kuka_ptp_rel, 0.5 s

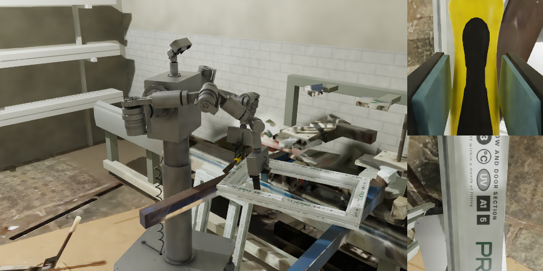R joints 6 103 104 44 -22 46 35, 505 -144 1069, 16 -1 -99, -12 -99 0, 82. L joints 12 88 -4 -97 -79 82 3, 338 83 1080, -2 -23 -97, -99 11 0, 27. Torso joints 141. Base. Camera 826 -1623 1840, -35 87 -34, 93 38 0

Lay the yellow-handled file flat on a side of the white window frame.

R: GRIP(82.0)
L: PTP_REL {A1 0.78, A2 -0.22, A3 0.90, A4 0.43, A5 0.91, A6 -1.10, A7 0.63}
L: GRIP(0.0)
